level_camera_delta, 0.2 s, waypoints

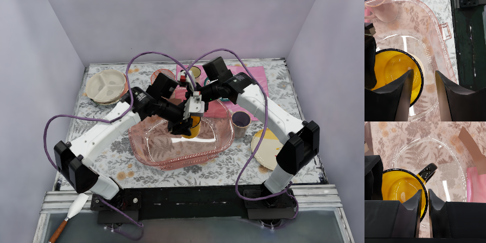R 2 726 486, -80 60 5, 13 9 99, 7. L 9 720 400, 76 64 -7, -8 -2 -100, 32. Camera 982, -2 86 51, 100 2 0

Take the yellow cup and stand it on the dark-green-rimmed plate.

R500496501501500501493 L469476500501503499501
